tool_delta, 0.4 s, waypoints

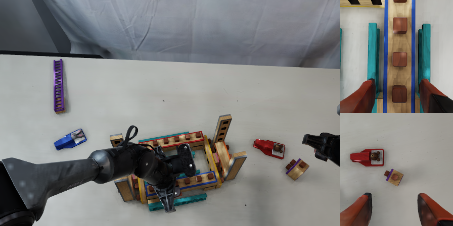R 357 537 253, 14 90 42, 93 2 -36, 44. L 13 694 235, 37 92 8, 20 1 -98, 45. Camera 758, 0 83 55, 100 0 0

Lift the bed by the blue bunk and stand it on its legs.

R500500500500500500501 L501501516499501500501
